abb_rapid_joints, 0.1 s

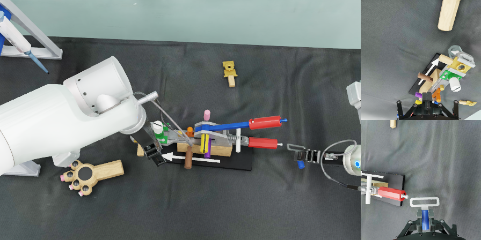R joints 75 52 -99 -81 124 37 -9, 517 -187 66, 33 48 -81, 12 -87 -47, 11. L joints -103 36 117 -83 107 -51 35, 479 119 156, 7 -26 -96, 90 43 -6, 0. Camera 141 45 955, 45 4 -89, 8 -100 0
T_ROB_R: MoveAbsJ [74.6,51.6,-99.0,-80.5,124.1,37.2,-9.4], vmax, fine, tool0;
T_ROB_R: g_MoveTo 11.1;
T_ROB_L: MoveAbsJ [-102.8,36.0,117.3,-83.1,106.8,-50.7,35.2], vmax, fine, tool0;
T_ROB_L: g_MoveTo 0.0;

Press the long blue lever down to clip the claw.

T_ROB_R: MoveAbsJ [72.8,53.4,-98.2,-79.1,124.4,36.4,-2.8], vmax, fine, tool0;
T_ROB_R: g_MoveTo 0.0;
T_ROB_L: MoveAbsJ [-100.5,35.8,113.4,-82.5,102.7,-48.4,31.3], vmax, fine, tool0;
